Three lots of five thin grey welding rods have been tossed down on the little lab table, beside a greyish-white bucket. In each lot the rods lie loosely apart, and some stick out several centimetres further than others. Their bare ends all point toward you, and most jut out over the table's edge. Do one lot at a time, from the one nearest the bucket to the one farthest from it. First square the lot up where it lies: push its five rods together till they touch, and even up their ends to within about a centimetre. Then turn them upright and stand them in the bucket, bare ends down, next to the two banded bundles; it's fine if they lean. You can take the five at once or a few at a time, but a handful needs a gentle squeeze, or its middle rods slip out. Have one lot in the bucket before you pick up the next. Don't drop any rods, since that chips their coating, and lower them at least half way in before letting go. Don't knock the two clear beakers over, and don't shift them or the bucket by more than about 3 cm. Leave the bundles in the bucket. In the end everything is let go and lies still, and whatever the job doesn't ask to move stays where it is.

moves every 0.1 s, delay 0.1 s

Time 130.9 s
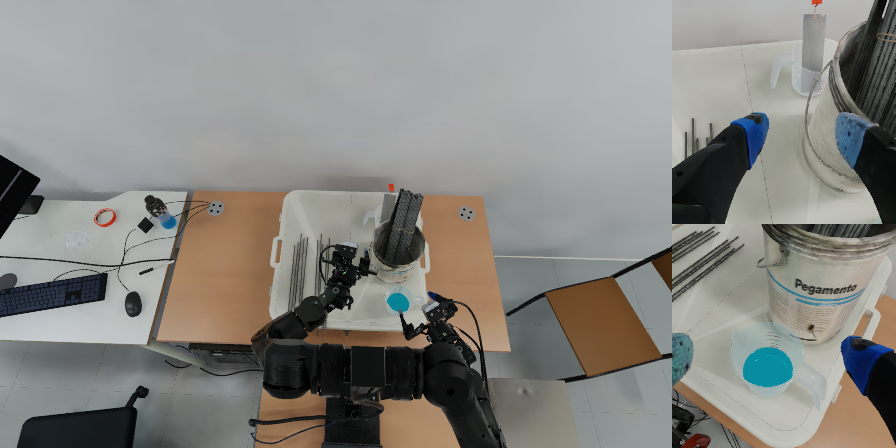C562 R555765326457540581587493549093e578727232 L516760367532541585595489469044e456742290

L477517494489496504506e497502490
L476521491486496504506e499503488
L480517493488496502500
L481516493488497502506
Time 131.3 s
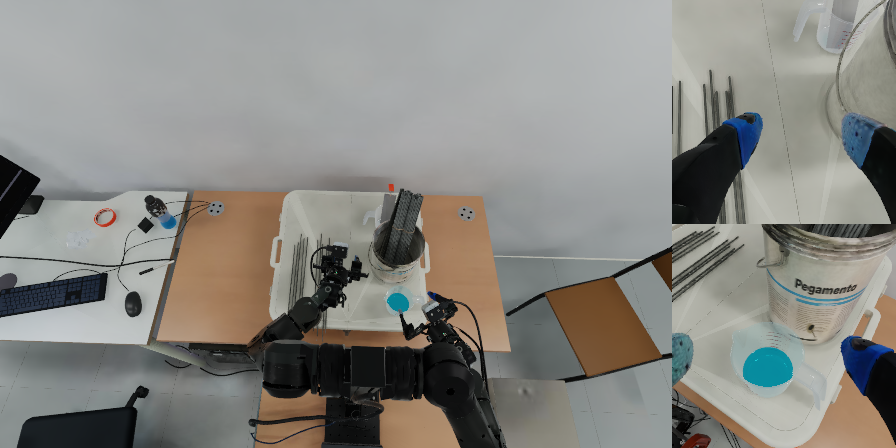C562 R555765326457540581587493549093e578727232 L507769364525558578597490476051e454742287

L476520492486496504506
L479516494489497504500e501503493
L478516494489496503506e504504493
L475522491486495503505
